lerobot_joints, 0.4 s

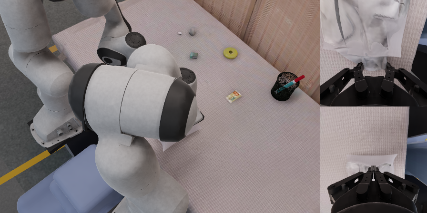R joints 10 -9 21 -170 11 163 74, 284 -100 79, 0 1 -100, -99 17 0, 1. L joints 6 7 -14 -167 44 170 -3, 298 171 24, 0 9 -100, -100 6 0, 54. Camera -123 -450 1106, 35 38 -86, 75 -67 0
{"right_j1.pos": 10.2, "right_j2.pos": -8.5, "right_j3.pos": 20.6, "right_j4.pos": -170.4, "right_j5.pos": 11.5, "right_j6.pos": 162.7, "right_j7.pos": 74.4, "right_grip.pos": 2, "left_j1.pos": 6.3, "left_j2.pos": 6.6, "left_j3.pos": -14.2, "left_j4.pos": -166.8, "left_j5.pos": 44.4, "left_j6.pos": 170.2, "left_j7.pos": -3.5, "left_grip.pos": 63}

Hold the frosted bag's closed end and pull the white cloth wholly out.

{"right_j1.pos": 8.4, "right_j2.pos": -6.7, "right_j3.pos": 20.8, "right_j4.pos": -169.6, "right_j5.pos": 8.7, "right_j6.pos": 163.3, "right_j7.pos": 75.0, "right_grip.pos": 0, "left_j1.pos": 12.5, "left_j2.pos": 5.5, "left_j3.pos": -9.0, "left_j4.pos": -167.6, "left_j5.pos": 44.5, "left_j6.pos": 171.4, "left_j7.pos": 7.9, "left_grip.pos": 54}
